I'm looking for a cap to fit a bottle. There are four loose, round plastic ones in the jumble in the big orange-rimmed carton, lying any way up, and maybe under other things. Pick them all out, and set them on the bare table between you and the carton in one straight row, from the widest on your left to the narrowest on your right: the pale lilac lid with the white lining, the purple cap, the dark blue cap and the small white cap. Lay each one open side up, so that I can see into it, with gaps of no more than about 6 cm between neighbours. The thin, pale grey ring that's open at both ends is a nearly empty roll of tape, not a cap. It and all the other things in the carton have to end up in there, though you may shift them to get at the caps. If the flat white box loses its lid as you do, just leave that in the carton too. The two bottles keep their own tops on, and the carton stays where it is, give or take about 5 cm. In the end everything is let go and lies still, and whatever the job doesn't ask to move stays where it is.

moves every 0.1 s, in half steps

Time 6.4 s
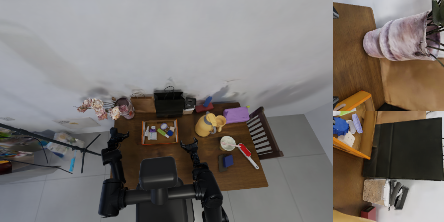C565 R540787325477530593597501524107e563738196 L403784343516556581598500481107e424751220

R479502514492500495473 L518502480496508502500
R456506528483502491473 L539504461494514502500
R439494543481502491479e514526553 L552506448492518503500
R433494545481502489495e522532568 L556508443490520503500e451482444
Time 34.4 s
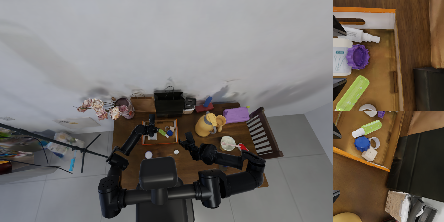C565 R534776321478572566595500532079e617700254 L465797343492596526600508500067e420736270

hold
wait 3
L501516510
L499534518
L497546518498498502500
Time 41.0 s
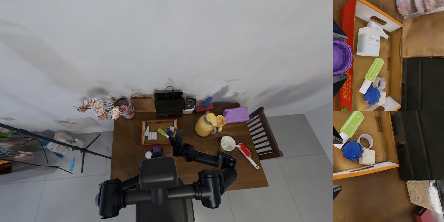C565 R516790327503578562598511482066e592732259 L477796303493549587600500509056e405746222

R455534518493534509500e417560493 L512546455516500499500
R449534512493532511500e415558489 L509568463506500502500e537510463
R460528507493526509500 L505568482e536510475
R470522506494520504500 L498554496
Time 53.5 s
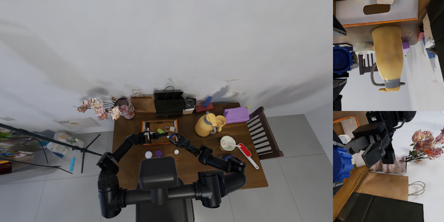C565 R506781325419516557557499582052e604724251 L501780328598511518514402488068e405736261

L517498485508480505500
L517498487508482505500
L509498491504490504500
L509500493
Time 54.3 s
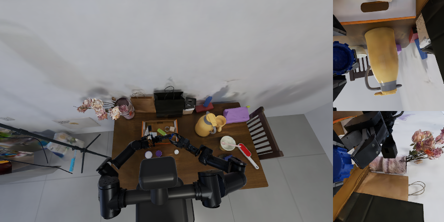C565 R506781325419516557557499582052e604724251 L507780326595514528518403485068e404740253

L512504501
L510502499
L504500500500500500494
L500500502500500500494
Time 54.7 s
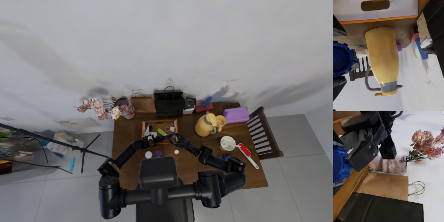C565 R506781325419516557557499582052e604724251 L508781326595514528518403485066e405741253

L498500502500500500487
L498500500500500500487
L500500500500500500487
L498500502500500500487
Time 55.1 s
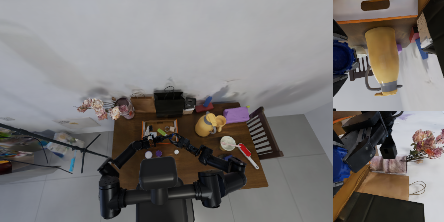C565 R506781325420517557558499582052e604724251 L508781325595513528518403485054e405741253

L498502502500500500487
L498502502500500500494
L498502500500498500494
L500500500500498500494
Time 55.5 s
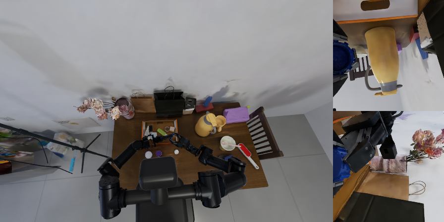C565 R506781325420517557558499582052e604724251 L508781326595513528518403485054e405741253

L500500500500500500504
hold
hold
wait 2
R498498498502500500518
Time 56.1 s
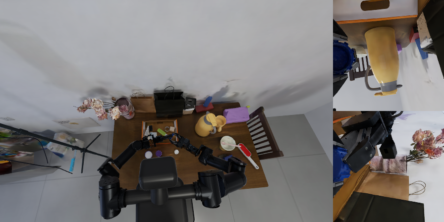C565 R506781325420517557558499582052e604724251 L508781326595513528518403485054e405741253

R498498498502500500518
R500500500500502500513
R504504502
R504504500
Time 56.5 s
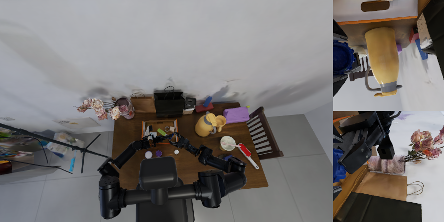C565 R506780325420515557558498582068e604724251 L508781326595514528518403485054e405741253

R504504500
R502504500
R519504490 L484496501
R538504479 L468494503
R558504471495500492500 L464500497507500509500
R566502469489502489500 L473506488512500519500
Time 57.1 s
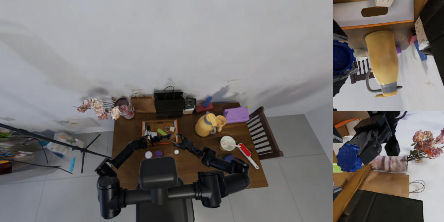C565 R512781322420517557558498581068e607721249 L503781325595516528521404484054e402740252

R562496477484506481500 L488512475514502527500
R555494482480506476500 L495518468517504531500
R551484484478506474500 L501520466519504531500
R553482488478506474500 L503522464519504531500
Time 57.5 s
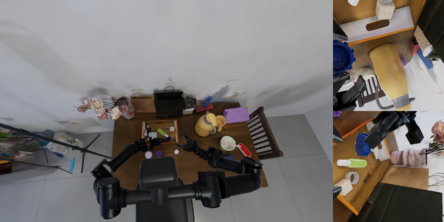C565 R525781317429541557563501578068e617704248 L501785320589535530543415470054e397738248

R544480492484504479500 L503522464517504533500
R534484497489504483500 L503520464517504533500
R518490499493502491500 L503518464519504531500
R504492502 L505520463519504531500e500506480
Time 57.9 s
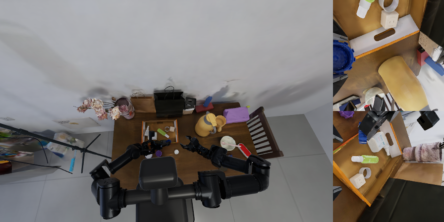C565 R531779316435552555565501576068e620694248 L501790314578552535562433459054e395738245

L505520463517504531500e505508482
L505520463515504531500
L505518463517504531500
L507518461517506531500
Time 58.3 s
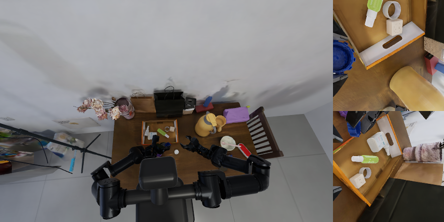C565 R531779316435552555565501576068e620694248 L500795308565565541575456451054e396739243

L509520461517506531500
L509520463517504531500
L509518463517504531500
L509520461517506531500
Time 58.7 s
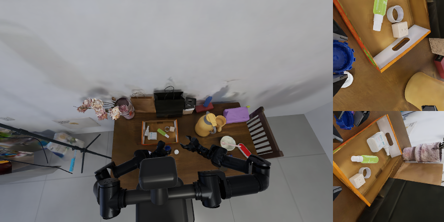C565 R531778316435552555564501576068e620694248 L500799303551572548581479446054e398741243

L509524465516506529500
L507530467514504525500
L506544475507502515500e527516484
L505554484501502508500e521514482
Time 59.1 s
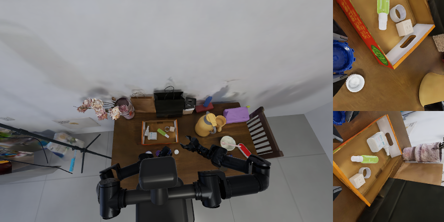C565 R531778316435552555564501576068e620694248 L501806298539575554582500443054e404744241

L501550490
L502532494
L502526494
L502524496
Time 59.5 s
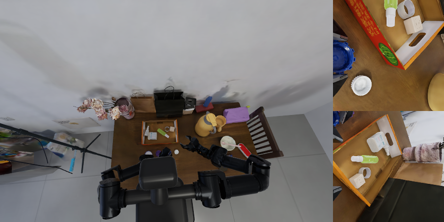C565 R531778316435552555564501576068e620694248 L501812297538575554582500442054e406745240

L502522496
L502520496
L502518498
L502514498
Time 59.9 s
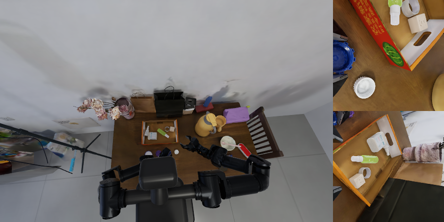C565 R531778316435552555564501576068e620694248 L501816297538575554582500442054e406745240

L502512498
L504514496
L502512496
L500510494500500502514
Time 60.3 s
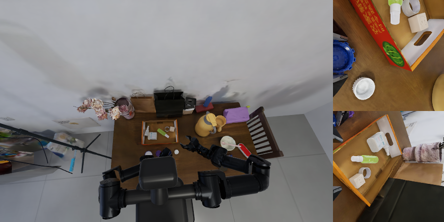C565 R531778316435552555564501576068e620694248 L501818298538575555582500443055e407746240

L500508494500500502514
L502504494498502500511
hold
hold
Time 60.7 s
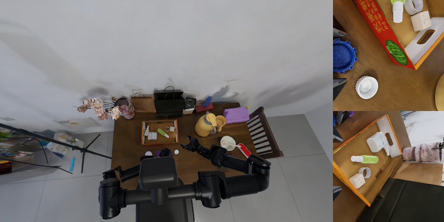C565 R531778316435552555564501576068e620694248 L501819297538575554582500442067e407746239

hold
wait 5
L496480496
L491460491
L485434489
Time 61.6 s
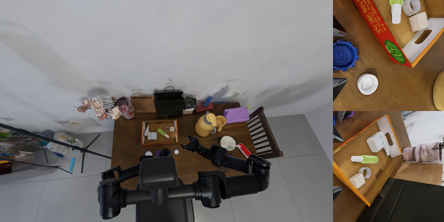C565 R531778316435552555564501576068e620694248 L500814295538576553581500442067e404744239

L479422488
L457422491504500498500
L437432493
L423460492e431462469
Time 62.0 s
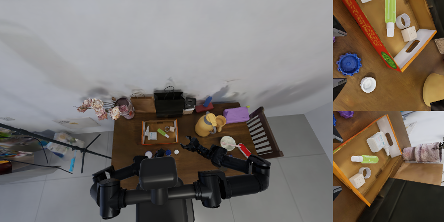C565 R531778316435552555564501576068e620694248 L492801293539575554581500441067e395740238

L425478492502500500500e437460465
L431492489
L431492491502500500500
L429492490
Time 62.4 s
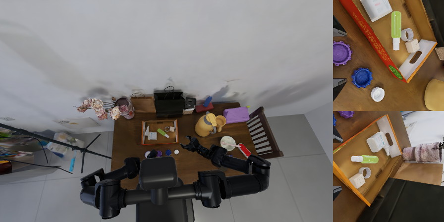C565 R531778316435552555564501576068e620694248 L479798291540574554581500441067e383731232

L431494489502500500500
L433494489
L429492488502500500500
L431492489
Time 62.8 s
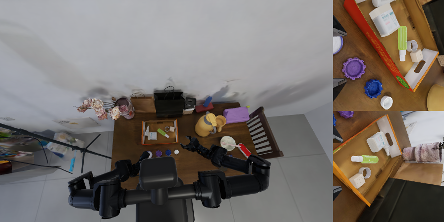C565 R531778316435552555564501576068e620694248 L465796289541573555580500440067e373720228

L433494489502502500500
L441494491
L445498490
L457498493
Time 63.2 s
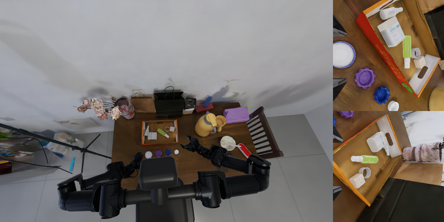C565 R531778316435552555564501576069e620694248 L452795287542572555580500440067e366708225

L472498496
L476498498
L478498498
L478500498
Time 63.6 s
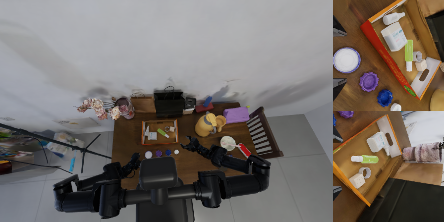C565 R531778316435552555564501576069e620694248 L448794286541572555580500440067e364703225

L482500497
L484498497
L484498499502500500500
L484500499
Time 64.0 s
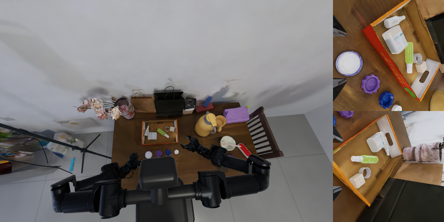C565 R531778316435552555564501576069e620694248 L445794286542572556580501440067e363700224

L488502497
L494502496
hold
hold
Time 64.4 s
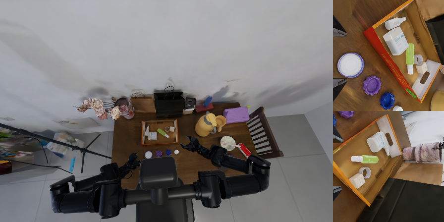C565 R531778316435552555564501576069e620694248 L444794286541572556580501440067e363699224

hold
hold
hold
hold
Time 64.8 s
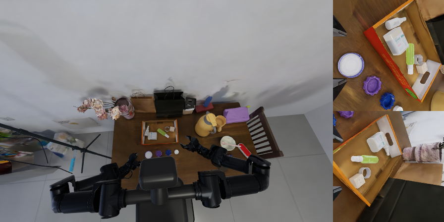C565 R531778316435552555564501576069e620694248 L444794286541572556580501440067e363699224

hold
hold
hold
hold
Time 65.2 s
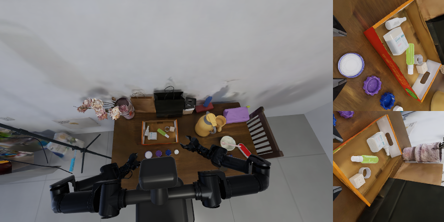C565 R531778316435552555564501576069e620694248 L444794286541572556580501440067e363699224

hold
hold
hold
hold
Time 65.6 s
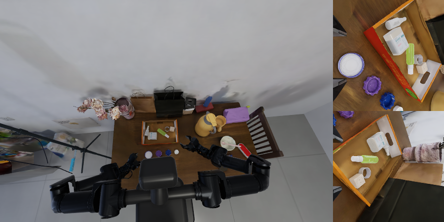C565 R531778316435552555564501576069e620694248 L444794286541572556580501440067e363699224

done
